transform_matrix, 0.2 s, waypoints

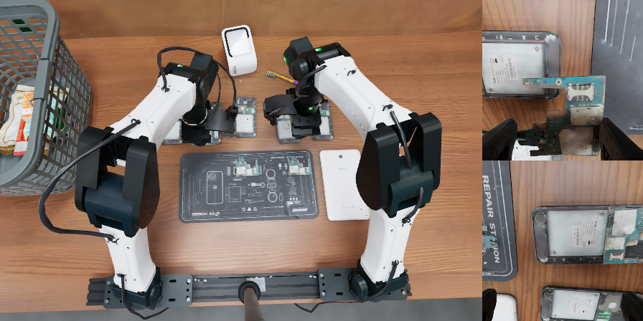R 401 -129 80, -1 0 -100, 100 5 -1, 81. L 381 131 68, 0 1 -100, -100 1 0, 53. Camera 63 32 783, 32 -1 -95, -3 -100 0
right matrix: -0.047 0.999 -0.006 0.401 0.999 0.047 -0.002 -0.129 -0.002 -0.006 -1.000 0.080; gripper: 0.081
left matrix: -0.007 -1.000 0.005 0.381 -1.000 0.007 0.008 0.131 -0.008 -0.005 -1.000 0.068; gripper: 0.053

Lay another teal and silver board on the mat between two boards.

right matrix: -0.067 0.998 0.014 0.464 0.998 0.067 0.003 -0.118 0.002 0.014 -1.000 0.072; gripper: 0.082
left matrix: 0.001 -1.000 0.022 0.321 -1.000 -0.001 0.005 0.112 -0.005 -0.022 -1.000 0.072; gripper: 0.046
